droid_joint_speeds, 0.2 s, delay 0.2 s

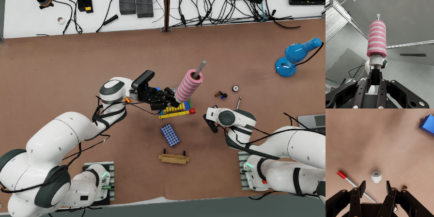R joints 4 0 36 -153 -30 147 -54, 328 -297 86, 13 -22 -97, 86 50 0, 56. L joints -7 12 -23 -122 -107 80 100, 353 9 508, -39 -81 44, -67 58 47, 23. Camera 237 72 1203, 14 -1 -99, -7 -100 0

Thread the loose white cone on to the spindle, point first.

[-0.03, 0.33, -0.13, 0.07, -0.59, 0.10, 0.41, 0.37, 0.00, 0.00, 0.00, 0.00, 0.00, 0.00, 0.00, 1.00]
